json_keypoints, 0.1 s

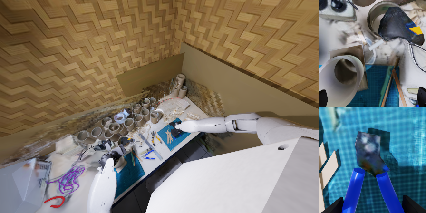R 331 -287 25, 3 -1 -100, -8 -100 1, 56. L 442 213 229, 42 0 -91, 0 -100 0, 89. Base. Head -35 56. Camera 184 14 944, 46 -33 -82, -58 -81 0
{"right": {"points": [327.6, -285.2, 144.6, 334.0, -248.9, 24.2, 328.0, -325.0, 25.2]}, "left": {"points": [392.6, 212.5, 337.8, 442.5, 158.2, 228.5, 442.5, 267.1, 228.7]}, "base": [0.0, 0.0, 0.000], "head": [-0.614, 0.969]}

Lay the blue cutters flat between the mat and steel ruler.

{"right": {"points": [325.7, -272.4, 155.6, 332.6, -238.7, 35.4, 328.0, -308.8, 36.0]}, "left": {"points": [392.6, 212.6, 337.8, 442.5, 158.2, 228.7, 442.5, 267.1, 228.8]}, "base": [0.0, -0.1, 0.000], "head": [-0.614, 0.971]}
